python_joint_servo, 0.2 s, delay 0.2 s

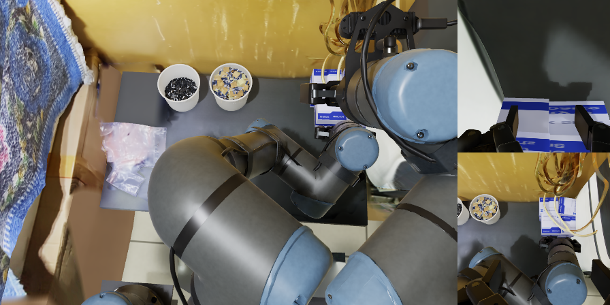R joints -41 -55 -111 -86 70 42, 371 -143 442, 46 0 -89, 4 -100 2, 88. L joints -127 -124 -113 -6 101 148, 476 -228 33, 46 -11 -88, 7 99 -9, 57. Camera 69 -3 1028, 32 5 -95, 8 -100 -3
right.servo_j([-0.721, -0.954, -1.930, -1.498, 1.222, 0.731])
right.gripper.move(0.088)
left.servo_j([-2.220, -2.163, -1.980, -0.109, 1.760, 2.575])
left.gripper.move(0.057)

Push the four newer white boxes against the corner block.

left.servo_j([-2.214, -2.166, -1.972, -0.112, 1.758, 2.580])
